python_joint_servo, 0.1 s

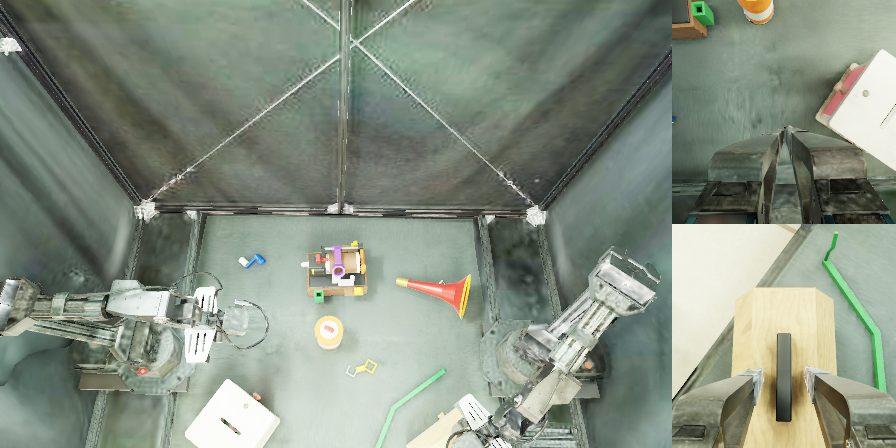R joints 51 -27 53 -13 36 26, -206 -266 130, -28 41 -87, 83 56 0, 33. L joints 0 -41 36 0 76 -1, 1 255 237, -1 -30 -96, -100 0 1, 0. Camera -229 12 1245, 45 0 -89, 2 -100 1
right.servo_j([0.888, -0.473, 0.926, -0.232, 0.628, 0.460])
right.gripper.move(0.033)
left.servo_j([-0.008, -0.711, 0.634, -0.003, 1.327, -0.010])
left.gripper.move(0.000)

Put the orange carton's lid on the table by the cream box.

right.servo_j([0.895, -0.512, 0.916, -0.224, 0.676, 0.454])
right.gripper.move(0.034)
